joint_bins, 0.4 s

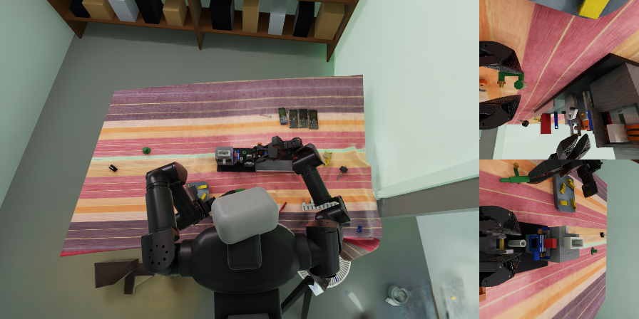R joints -19 -27 22 -88 -1 13 73, 445 -63 122, 6 84 -53, 100 -7 0, 29. L joints -81 15 -170 -118 -164 -48 -70, 268 47 36, 47 -78 -41, 10 -42 90, 34. Camera 66 0 1286, 30 0 -96, -5 -100 -2

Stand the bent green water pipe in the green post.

128 128 128 128 128 128 128 78 130 128 132 133 125 131 134 0
